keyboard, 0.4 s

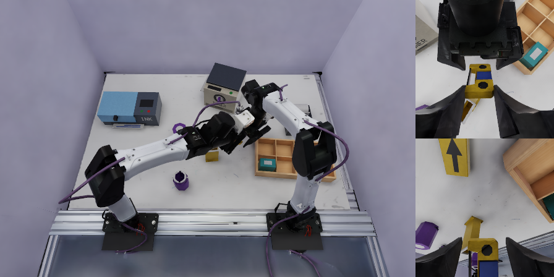R 121 846 455, -15 99 -3, 63 7 -77, 73. L 84 785 419, 59 61 53, 62 8 -78, 45. Camera 957, -1 88 47, 100 1 0

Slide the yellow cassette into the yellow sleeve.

R> d19 r28 w12 i1 e1 x1 L> a3 r3 s2 k2 q3 x45
